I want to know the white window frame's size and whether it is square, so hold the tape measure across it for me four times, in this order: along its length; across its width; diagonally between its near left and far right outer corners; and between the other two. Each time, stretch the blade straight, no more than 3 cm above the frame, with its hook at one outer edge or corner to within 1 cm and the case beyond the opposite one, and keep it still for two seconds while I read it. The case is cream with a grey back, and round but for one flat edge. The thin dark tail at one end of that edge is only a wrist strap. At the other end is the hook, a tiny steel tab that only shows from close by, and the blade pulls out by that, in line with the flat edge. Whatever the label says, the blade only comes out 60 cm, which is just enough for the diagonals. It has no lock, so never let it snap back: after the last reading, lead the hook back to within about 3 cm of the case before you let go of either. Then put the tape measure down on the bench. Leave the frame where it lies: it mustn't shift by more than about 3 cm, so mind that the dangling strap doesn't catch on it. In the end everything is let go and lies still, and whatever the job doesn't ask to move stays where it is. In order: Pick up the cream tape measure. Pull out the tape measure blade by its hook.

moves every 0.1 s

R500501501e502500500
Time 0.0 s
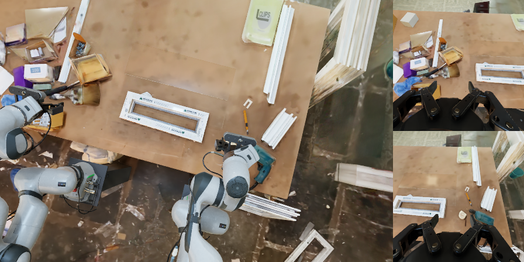C584 R544766268511588546597500477089e496718124 L344768313511588546597501476089e330719162

R501502502501497501500e506499500
R503505504501493502500e514497500
R505509507502490503500e522495501
R505513509503488504500e528494503
R507517510504486504500e532494503
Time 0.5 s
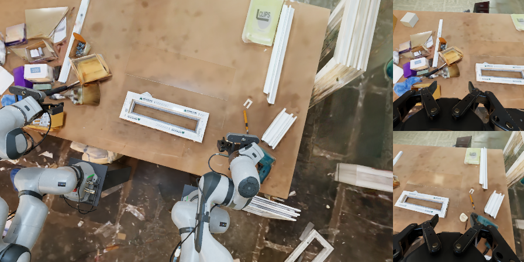C584 R545770270499587550600505492089e504716125 L344768313511588546597501476089e330719162

R508521510504484504500e535495505
R509526511504483504500e538494508
R509530511505483504500e540494510
R510535509506484504500e541497511
R509540507506484503500e540499512
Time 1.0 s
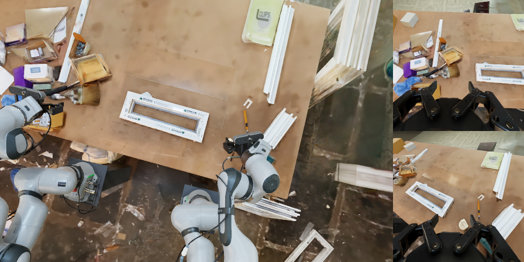C584 R549786274478581554597511523089e523714128 L344768313511588546597501476089e330719162

R507546505505484502500e540499514
R507549503505485501500e538498517
R507551500505487500500e535500517
R507552495505488500500e531501517
R505553491504489499500e528502517
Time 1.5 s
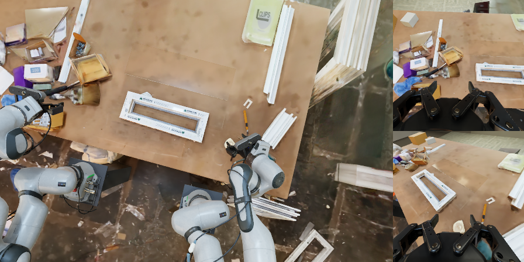C584 R552811273463577553588509547089e540714136 L344768313511588546597501476089e330719162

R505551489504490498500e525501517
R504548487503491497500e522501516
R504544484502492496500e518501515
R504539484501493496500e515501513
R503533485501494496500e512501512
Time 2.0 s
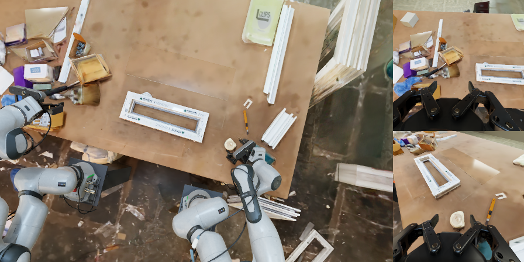C584 R554834265460577550580503560089e549714143 L344768313511588546597501476089e330719162

R502527487501495497500e510500510
R502520489501497498500e507500508
R501512493500498499500e504500505
R501505498e502500503
hold
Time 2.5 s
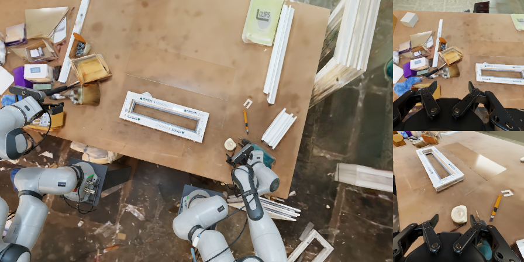C584 R554841261459577549577500564089e552715145 L344768313511588546597501476089e330719162

hold
hold
hold
R499507502500504499500
R498514504500507499500
R495523507500510499500
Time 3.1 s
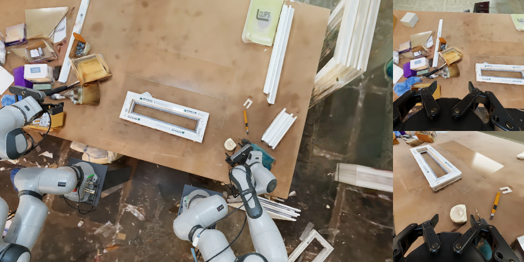C584 R554844262463578551581500558089e555715148 L344768313511588546597501476089e330719162

R496526508500511500500
R498525508500511500500
R497523507501509500500
R499513505501505500500
R499511503
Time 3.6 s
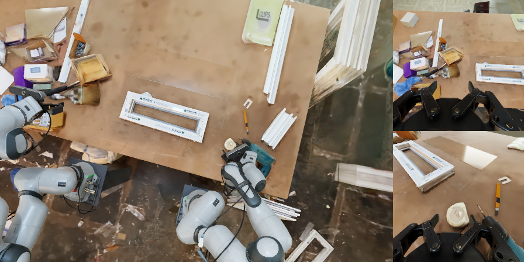C584 R553855265471578556589500546089e566720158 L344768313511588546597501476089e330719162

R500510501
R498512501
R497509503
R496505500501499500500
R495503497
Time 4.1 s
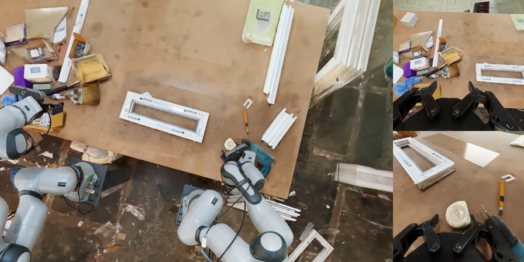C584 R552859265471578555588500547089e569723160 L344768313511588546597501476089e330719162

R493502497500499501500
R492501496500498501500
R493500496
R493500495500498500500
R495500496
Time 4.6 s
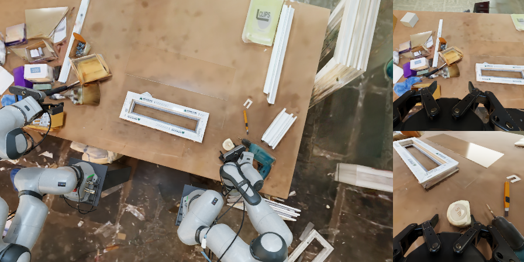C584 R549859264469578555587500549089e569723160 L344768313511588546597501476089e330719162

R497500498
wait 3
R501500503
R502500505500501500500
R503500508
R503500507
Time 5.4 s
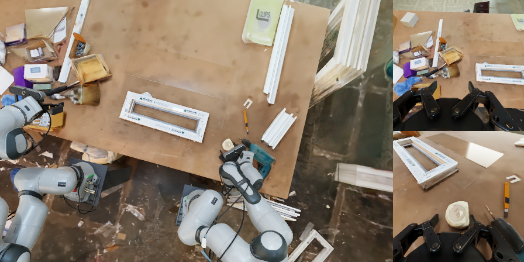C584 R549859265469578554587500549089e569723161 L344768313511588546597501476089e330719162

R502500504
R501500502
hold
hold
R500500501501501501460
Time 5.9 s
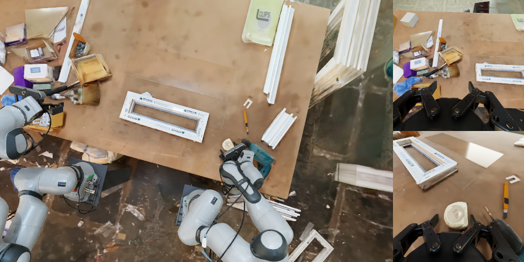C584 R550859266469578555587500549087e570723161 L344768313511588546597501476089e330719162

R500500501501501501460
R500500500501500500460
R501500500500500500460
R499500500500500500460
R499500500500500500460
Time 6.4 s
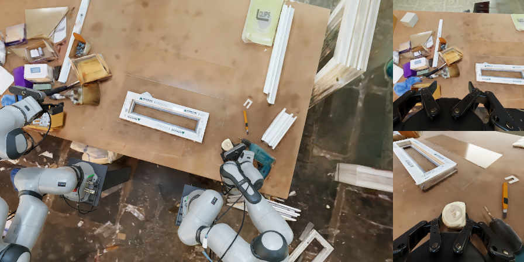C584 R550859266469577556588500548062e570724161 L344768313511588546597501476089e330719162

R499500500500500500460
R500500500500500500460
hold
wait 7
R497489502500498500490 L510506503497500501467
R493478505500496500490 L521511507494501501467
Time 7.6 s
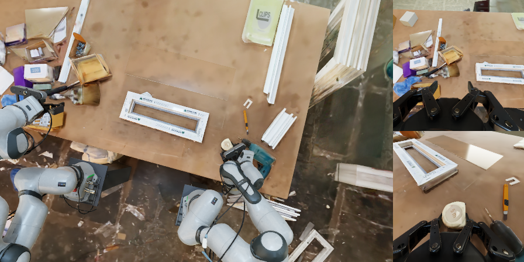C584 R549857267468577555587500550062e569723161 L346770313510589544597501475081e330717164

R487471510499492500490 L531516511492501502470
R483474513499489500490 L531515512492501502480
R481476518500488500490 L530516510492500502490
R481478519500489500490 L530516509493500501500
R478480517500489500490 L530517510493500501500
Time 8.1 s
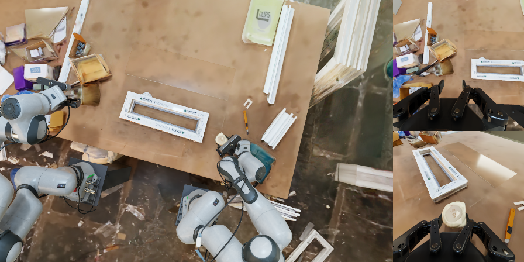C584 R538845274458577547575500566062e563716162 L362779318508595531596501474055e332703181

R476482517500489500490 L530518509493501502500
R476484518500490500490 L530518509494501502500
R475485518500490500490 L531517509494500501500
R474485518500490500490 L531518507494500501500
R472485517500491500490 L530518507494500501500
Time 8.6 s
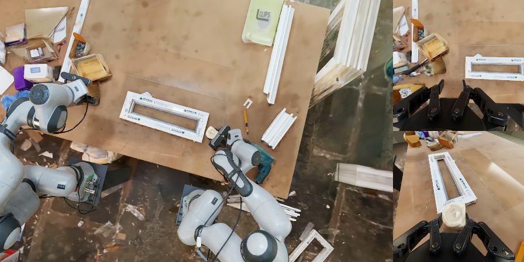C584 R524838283450578538560500580062e564714169 L377788321505598519596501472055e336694198

R472486516500492500490 L531518507495500501500
R471487515500493500490 L530518507495500501500
R471488515500493500490 L531519506495500501500
R471489514500494500490 L531519506495501501500
R470490513500495500490 L530519506496501501500
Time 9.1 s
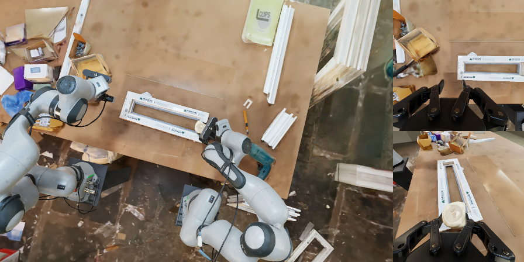C584 R508832289445578531549500587062e564713179 L393798323503599510596500471055e342691215

R469492512500496500490 L530518506496500501500
R468493512501496500490 L530519505497500502500
R468493511501496500490 L531519505497500502500
R469494510500497500490 L530519504497500501500
R469495509500498500490 L530519504497500501500
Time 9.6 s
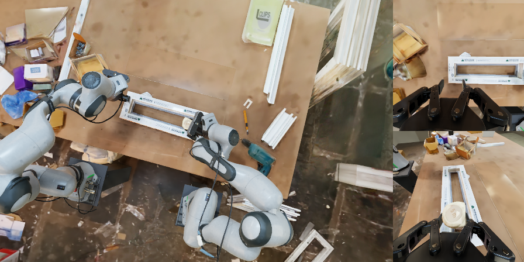C584 R491829294442577526542501591062e563711190 L409808325501600504596500471055e348691232

R467496510500498499490 L529519503497500501500
R466498509501497499490 L531519502
R467499510500497500490e492500529 L531518502498500500500
R468500510500497501490 L530518501
R469502512500496500490 L531518500
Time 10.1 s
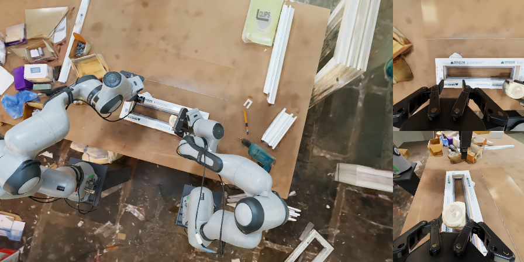C584 R473829297441578522536501593062e559711204 L424818325501600500595499470055e353695246

R468503513501494500490 L532518499500500501500
R468505515501493500490 L532518499
R483503511500496500490 L532517498
R496500506 L531516497
R504498501 L529514495
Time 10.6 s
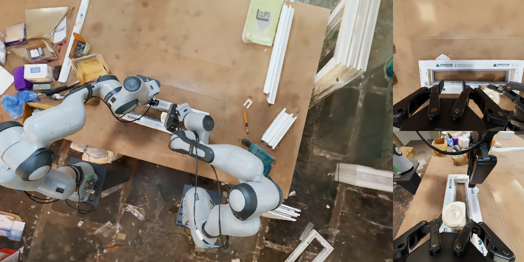C584 R464831302440578518530501595062e555712215 L441826322500600500595500470055e360700256

R502498500 L518509498
R498498500 L514506498
R500498501 L513505497
L516506495
L513506496
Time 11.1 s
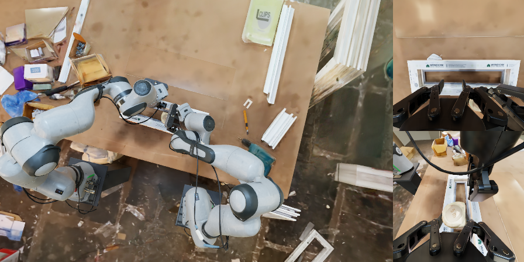C584 R464830302440578518530500596062e555712214 L449829320500600500595500470055e364703260

L508503499
L507503499
L506503498
L506504499
L506503499
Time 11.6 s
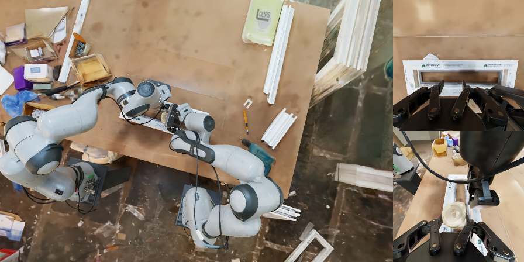C584 R464830302440578518530500596062e555712214 L452831319500600500595500470055e366704261

L506503499
L504502500
hold
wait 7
L502500498
L504500496
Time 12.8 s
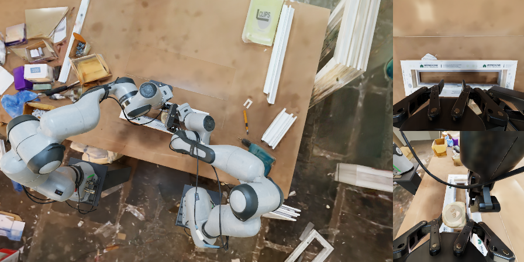C584 R464830302440578518530500596062e556712214 L454831318500600500595500470055e367705262

L503500495
L500500497
L498500498
L498500497
L498499496
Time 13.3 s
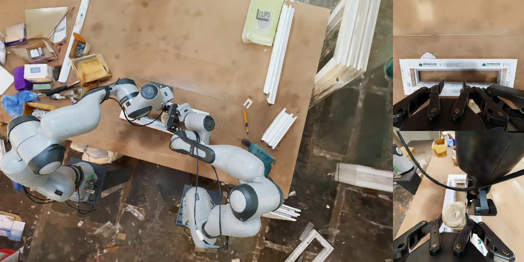C584 R464830302440578518530500596062e556712214 L454831317500600500595500470055e367705261

L498499496
L499499495
L499500495
L499500495
L499499495
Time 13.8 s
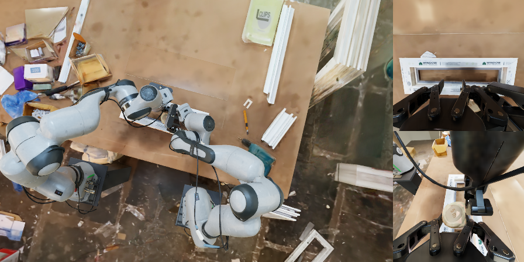C584 R464830301440578518529501596062e556712214 L454831315500600501596500470055e367704260

L499499495
L499499494
L500500500
R501500502
hold
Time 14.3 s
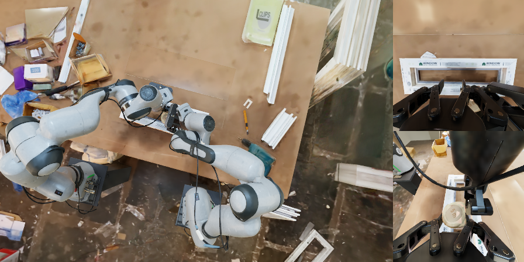C584 R464830302440578518530500595062e556712214 L454831316500600501596500471055e367704260

L499501498
L499501498
L499500498
hold
L499500498500500500460
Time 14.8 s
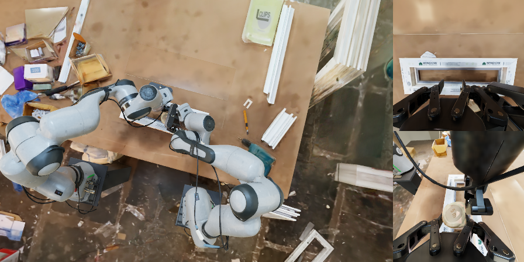C584 R464830301440578518530501596062e556712214 L454831316500600500596500470054e367704260

L499500498501500500460
L499500498501500500460
L499500499500500501460
L498500500500500501467
L499500501500500500477
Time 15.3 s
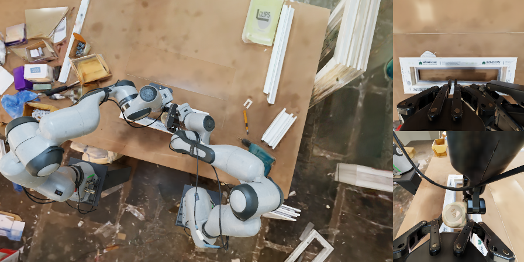C584 R464830302440578518530500596062e556712214 L454831315500600501595500470008e367704260

L499501501500500500487
hold
hold
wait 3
R512499496 L490500503
R524499492 L480499506
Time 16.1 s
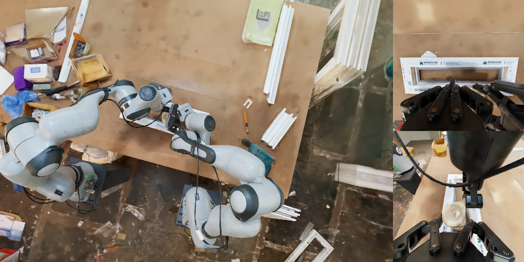C584 R467830301440578519530500595062e557712212 L451831316500600500595501470002e366703260

R535499488 L471498509
R533498487 L471498508
R531498487 L471498508
R519498491 L482498505
R519498491 L481498506
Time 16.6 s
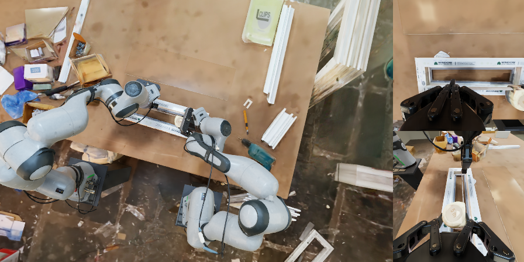C584 R483830296440578519530500595062e563712198 L438831319500600500595500470002e360700256

R523499490 L478498507
R535499488 L468498510
R523499490 L479498507
R518500491 L483500505501499499498
R522501491 L478501507
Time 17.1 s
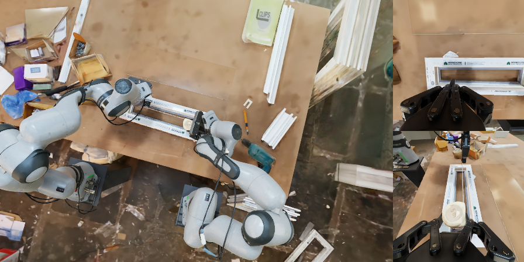C584 R495830292440578519530500595062e566714188 L427831323500600501596500471002e357698254

R536502489 L467501511
R525500491 L479499507
R518503493 L484502505
R522507493 L480506506
R535510490 L468509510
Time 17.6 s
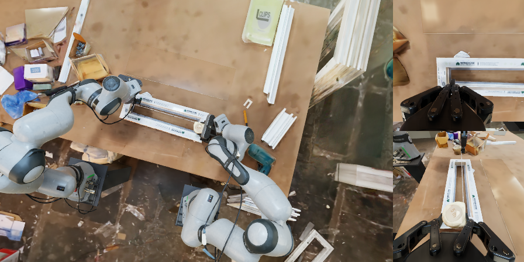C584 R511832288440578519530500595062e567715180 L413834327500600501596500471002e354697253

R523506492 L479504508
R516510494 L484508505
R518518494 L482514506
R527523493500499500490 L474520510
R518515494 L483514509
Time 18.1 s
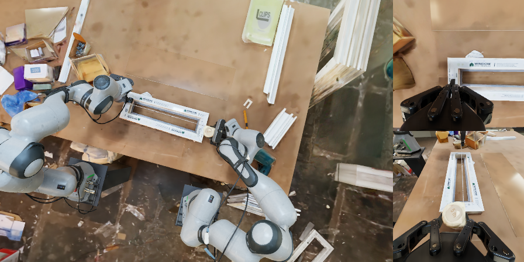C584 R523839284440578519530500595062e570718176 L402841330500600500596500471002e352697256

R508513498 L491511506
R506515499 L493512504
R508517498 L490515505
R506513498 L493512506
R504510499 L495507504
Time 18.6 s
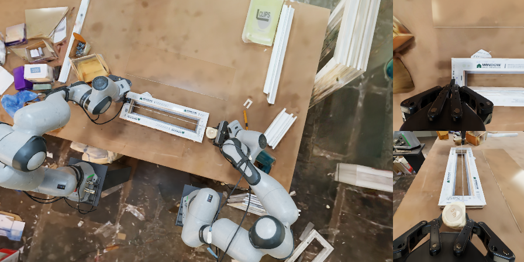C584 R526846283440578518529500596062e572721178 L399847330500600500596500471002e352699260

R503508499 L495506504
R502508500 L495506504
R502507499 L496505505
R502507500 L496505504
R502507500 L496506504
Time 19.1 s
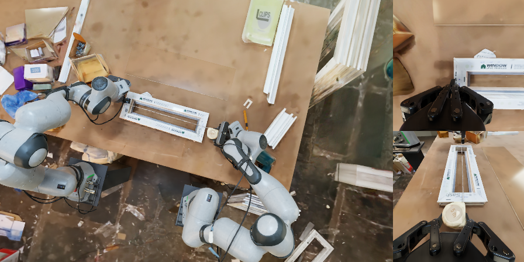C584 R528849282440578518529500596062e573722179 L397850331500600500596500471002e352700262

R501505500 L497504504
R500503500 L498501504
L499498503
L500498503
L500498503
L499498502
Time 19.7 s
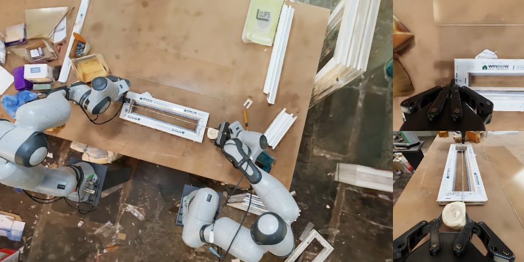C584 R528850282440578518529500596062e574723180 L396851332500600501596500471002e352701263

L499499501
hold
hold
hold
hold
hold
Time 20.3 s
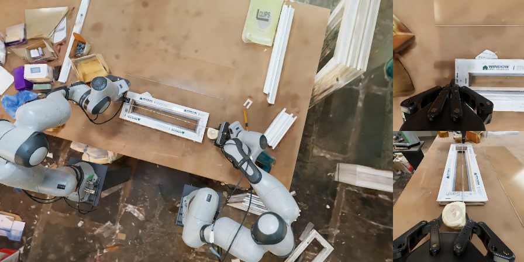C584 R528850282440578518529500596062e574723180 L396851332500600501596500471002e352701263

hold
hold
hold
hold
hold
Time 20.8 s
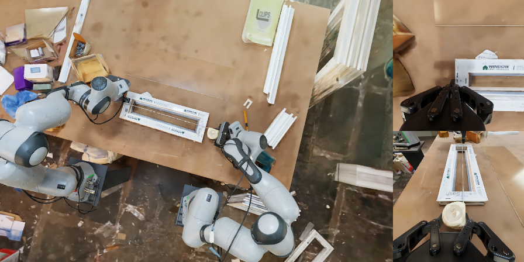C584 R528850282440578518529500596062e574723180 L396851332500600501596500471002e352701263

hold
hold
hold
hold
hold
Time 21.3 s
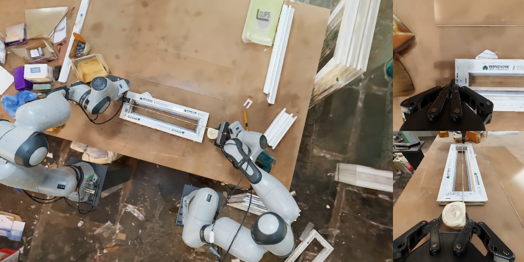C584 R528850282440578518529500596062e574723180 L396851332500600501596500471002e352701263

hold
hold
hold
hold
hold
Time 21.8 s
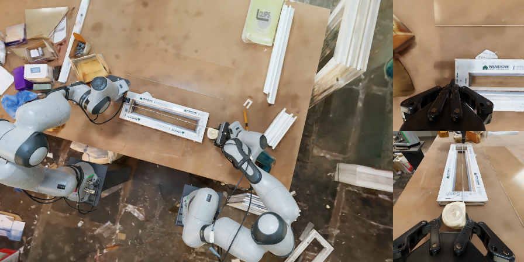C584 R528850282440578518529500596062e574723180 L396851332500600501596500471002e352701263

hold
hold
hold
hold
hold
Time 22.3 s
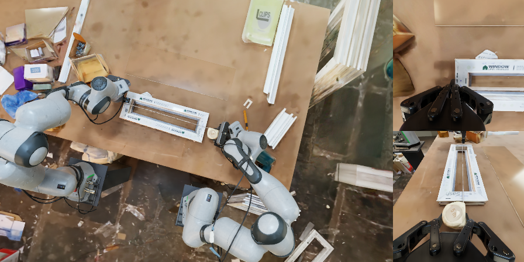C584 R528850282440578518529500596062e574723180 L396851332500600501596500471002e352701263

R494492505500501501490 L506492510499501501498
R489483510500502501490 L512484520499502501498
R479471517500505500490 L519473534499505501498
R473466518499507500490 L521470538499507500498
R465465517499509499490 L520469542499509500498
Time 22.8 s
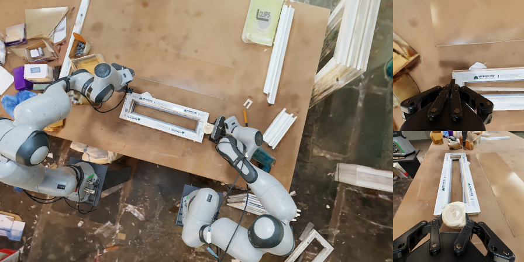C584 R519838290440577522536501593062e571719181 L404839345500600501593501463002e353702265

R462467517500510500490 L519470543498510500498
R465474513500510500490 L516477537498509500498
R469480509499509500490 L514483531498508500498
R473483507499509500490 L513485527499508500498
R481488505500506499490 L508490519500506500498
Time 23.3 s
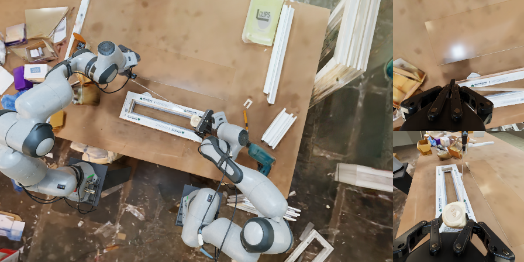C584 R503826297444577531550501586062e564712183 L411827362500600500587500450002e354707271

R479491504500506499490 L507491517500506501498
R475490505499508500490 L510491518500508500498
R465486507499510500490 L513487525499509501498
R476492503499507499490 L508492517499506501498
R479494502500507499490 L508495514499507500498
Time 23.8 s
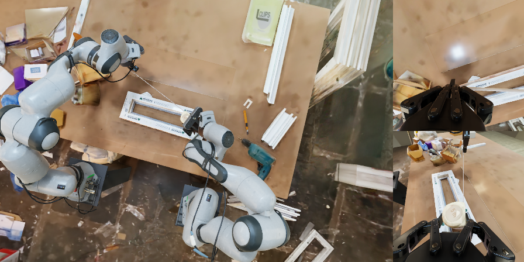C584 R491821300449578537561502579062e556706189 L415822370499600499580500439002e356712277

R475493503499509501490 L510493514500510500498
R464491503500511500490 L512490518500511500498
R475496502499507499490 L509495512500507501498
R478497501500508499490 L510498508499507500498
R475497500499511501490 L511497507499510501498
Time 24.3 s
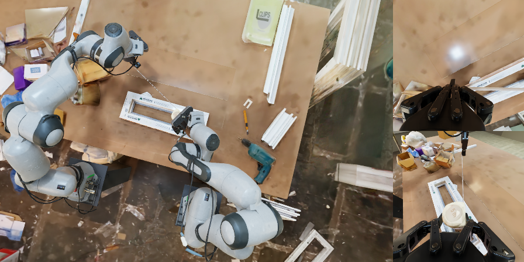C584 R477816303454577544572503569062e546700195 L420819375499600499569500427002e358715280

R463495500500512500490 L514495510500512500498
R473500499499508498490 L509498507500508501498
R478501500500509499490 L510500502500508500498
R475501499499512501490 L512501500500512500498
R463501497500513500490 L516501499500513500498
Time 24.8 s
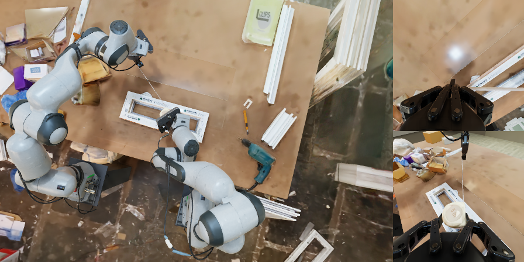C584 R462815303463577552584504554062e528695201 L426817376498600499553500416002e360718282

R463506495500514498490 L515505493500513501498
R468507496500516499490 L515507489500514501498
R473508495500513500490 L514507488500513500498
R473511493500513500490 L515510484500513500498
R475514491499516501490 L515514479500515500498
